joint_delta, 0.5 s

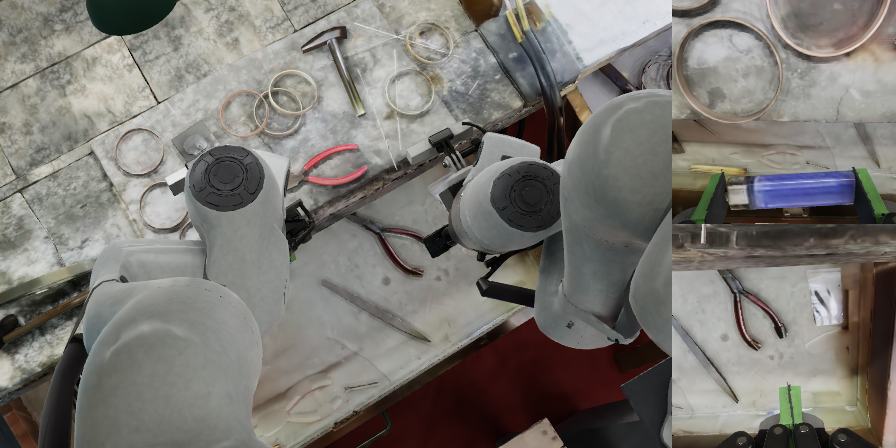R joints 45 23 -22 -161 -25 191 50, 341 -149 -30, 16 0 -99, 1 -100 0, 0. L joints -14 18 -11 -142 8 156 -35, 409 104 17, -6 3 -100, 6 -100 -3, 84. Camera 157 136 1275, 20 -11 -97, -49 -87 0

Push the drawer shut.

R676538506466613546578499 L588470500529463433633460
